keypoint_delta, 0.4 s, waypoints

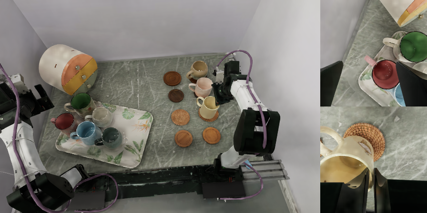R 273 797 483, -7 93 37, 98 0 18, 6. L -522 651 389, -35 59 73, 90 0 43, 91. Camera 909, -2 87 50, 100 2 0

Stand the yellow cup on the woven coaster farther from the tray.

R502511502510498510498498506 L500499500504501502496501497
